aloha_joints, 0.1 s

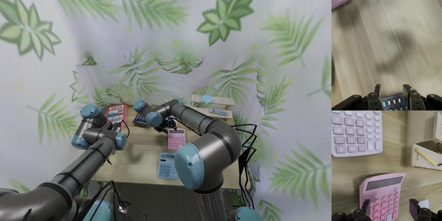R joints 122 -56 84 -96 -121 218, 500 10 91, 0 -61 -79, 1 -79 61, 67. L joints 82 -98 132 -131 -100 -77, 400 337 125, 9 -18 -98, -92 35 -15, 41. Camera -65 48 986, 63 0 -77, 3 -100 2
[1.437, -1.716, 2.312, -2.280, -1.744, -1.341, 0.46, 2.135, -0.979, 1.470, -1.680, -2.110, 3.808, 0.77]

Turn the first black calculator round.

[1.328, -1.650, 2.390, -2.660, -1.665, -1.513, 0.46, 1.979, -1.195, 1.739, -1.926, -1.982, 3.564, 0.58]
